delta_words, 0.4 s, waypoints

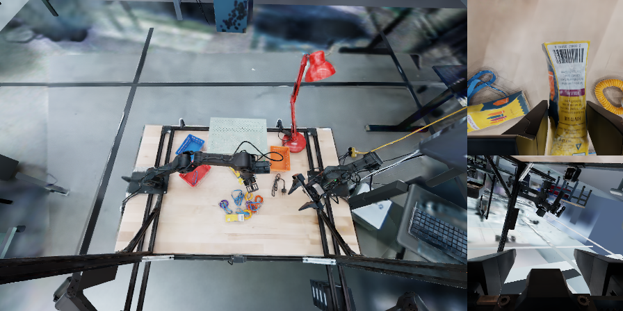R 278 845 176, -82 2 -58, 55 32 -77, 79. L 75 950 315, 13 99 5, 33 1 -95, 27. Camera 1043, 0 90 43, 100 0 0

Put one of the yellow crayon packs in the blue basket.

R right 0 L left 157 up 7 ccw 14 close 26
